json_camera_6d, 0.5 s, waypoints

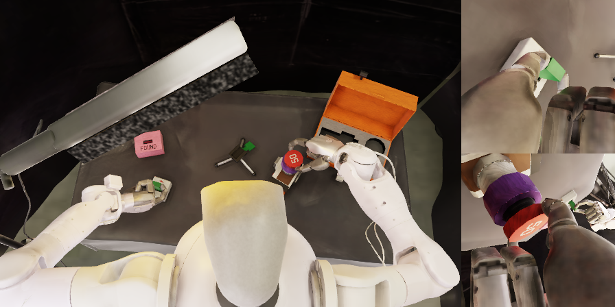R 219 20 1201, -55 41 73, 22 91 -35, 57, tips -45 -70 200, -43 -140 199, -18 -80 97, 2 -80 89, 20 -86 80. L -254 105 1234, 28 -59 76, 95 31 -11, 25, tips -38 85 195, -37 121 197, -16 78 99, 5 79 94, 23 83 83. Camera 1272, -1 -34 -94
{"right": {"position": [0.219, 0.020, 1.201], "rotation": [0.806, 0.032, 0.591, 0.220, 0.911, -0.348], "gripper": 0.057, "thumb": [-0.045, -0.070, 0.200], "index": [-0.043, -0.140, 0.199], "middle": [-0.018, -0.080, 0.097], "ring": [0.002, -0.080, 0.089], "little": [0.020, -0.086, 0.080]}, "left": {"position": [-0.254, 0.105, 1.234], "rotation": [0.166, -0.748, -0.643, 0.945, 0.307, -0.112], "gripper": 0.025, "thumb": [-0.038, 0.085, 0.195], "index": [-0.037, 0.121, 0.197], "middle": [-0.016, 0.078, 0.099], "ring": [0.005, 0.079, 0.094], "little": [0.023, 0.083, 0.083]}}

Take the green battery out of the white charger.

{"right": {"position": [0.219, 0.024, 1.211], "rotation": [0.806, 0.028, 0.591, 0.219, 0.914, -0.342], "gripper": 0.045, "thumb": [-0.045, -0.069, 0.200], "index": [-0.043, -0.140, 0.199], "middle": [-0.018, -0.080, 0.097], "ring": [0.002, -0.080, 0.089], "little": [0.020, -0.086, 0.080]}, "left": {"position": [-0.238, 0.102, 1.206], "rotation": [0.122, -0.688, -0.716, 0.950, 0.290, -0.117], "gripper": 0.016, "thumb": [-0.038, 0.085, 0.195], "index": [-0.037, 0.121, 0.197], "middle": [-0.016, 0.078, 0.099], "ring": [0.005, 0.079, 0.094], "little": [0.023, 0.083, 0.083]}}
